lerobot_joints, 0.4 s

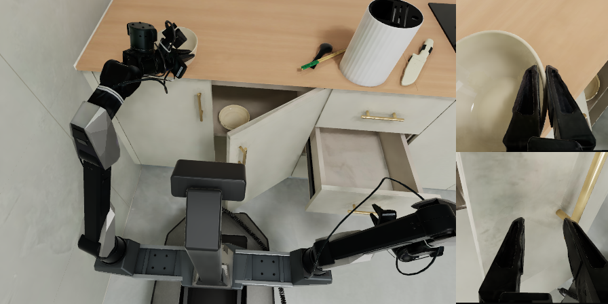R joints -84 115 -24 -10 55 5, 165 -543 -82, 83 2 -56, -55 -9 -83, 36. L joints -19 124 -133 31 -17 28, 492 98 277, 73 -58 -35, -68 -65 -35, 8. Camera -172 -39 797, 53 1 -85, 5 -100 2
{"right_j1.pos": -83.7, "right_j2.pos": 115.4, "right_j3.pos": -23.7, "right_j4.pos": -10.2, "right_j5.pos": 55.2, "right_j6.pos": 4.9, "right_grip.pos": 34, "left_j1.pos": -19.4, "left_j2.pos": 123.8, "left_j3.pos": -133.2, "left_j4.pos": 31.0, "left_j5.pos": -16.9, "left_j6.pos": 28.0, "left_grip.pos": 8}

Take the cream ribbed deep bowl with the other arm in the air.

{"right_j1.pos": -82.3, "right_j2.pos": 107.6, "right_j3.pos": -24.5, "right_j4.pos": -1.4, "right_j5.pos": 55.0, "right_j6.pos": 0.9, "right_grip.pos": 35, "left_j1.pos": -19.7, "left_j2.pos": 122.7, "left_j3.pos": -134.8, "left_j4.pos": 30.1, "left_j5.pos": -17.2, "left_j6.pos": 28.0, "left_grip.pos": 0}
